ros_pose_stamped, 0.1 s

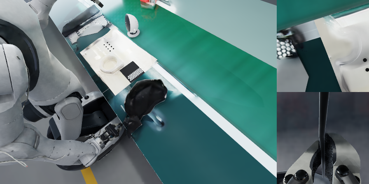R 85 -317 -133, 91 18 -37, 3 -92 -38, 3. L 472 306 209, 52 -17 -84, -29 -96 2, 121. Camera 187 -578 625, 14 43 -89, 78 -60 -16
right_pose: {position: {x: 0.0847, y: -0.3170, z: -0.1333}, orientation: {x: -0.821, y: 0.093, z: -0.537, w: 0.170}}
right_gripper: {position: 0.0034}
left_pose: {position: {x: 0.4717, y: 0.3062, z: 0.2091}, orientation: {x: 0.948, y: -0.139, z: 0.280, w: 0.051}}
left_gripper: {position: 0.1206}

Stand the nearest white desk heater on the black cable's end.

right_pose: {position: {x: 0.0760, y: -0.2933, z: -0.1153}, orientation: {x: -0.819, y: 0.150, z: -0.508, w: 0.221}}
right_gripper: {position: 0.0000}
left_pose: {position: {x: 0.4794, y: 0.2969, z: 0.2161}, orientation: {x: 0.967, y: -0.154, z: 0.199, w: 0.028}}
